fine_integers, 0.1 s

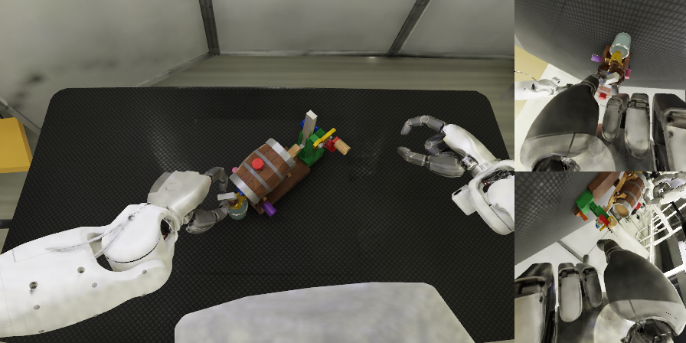R 547 -248 146, 28 83 -49, -95 32 -2, 33, tips -42 -76 199, -38 -114 199, -18 -77 99, 1 -78 93, 19 -85 82. L 425 119 141, 21 -43 -88, 97 17 15, 18, tips -44 84 194, -43 109 194, -21 74 101, -1 77 95, 18 83 84. Camera 176 52 786, 42 0 -91, 1 -100 0
54658,-24810,14641,-12775,17520,7285,3269,-4185,-7639,19930,-3773,-11410,19871,-1847,-7689,9923,126,-7829,9317,1908,-8482,8204,42451,11938,14102,17516,20189,-2636,1814,-4425,8400,19406,-4264,10869,19439,-2097,7423,10136,-101,7677,9468,1763,8287,8367

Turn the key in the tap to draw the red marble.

54657,-24818,14620,-12795,17518,7280,3488,-4173,-7664,19922,-3758,-11367,19857,-1847,-7689,9923,126,-7829,9317,1908,-8482,8204,42067,12946,15936,17438,20237,-2617,2719,-4578,8142,19531,-4393,11209,19589,-2097,7423,10136,-102,7677,9468,1751,8306,8351
